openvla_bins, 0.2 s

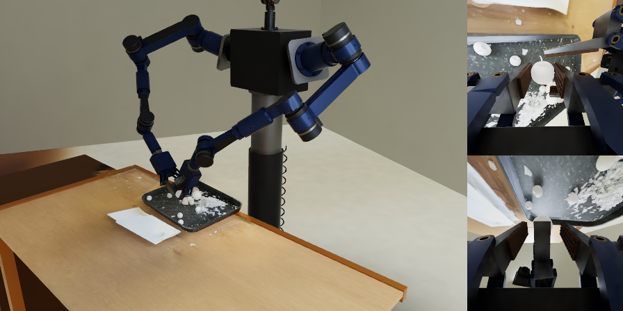R -230 145 1712, 51 81 -29, 74 -23 64, 49. L -224 159 1702, -38 63 68, -46 -77 45, 31. Base. Camera 846, 0 -94 -34

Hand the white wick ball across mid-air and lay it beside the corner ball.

129 130 127 128 128 128 167 128 128 128 128 128 128 82 128 128 128
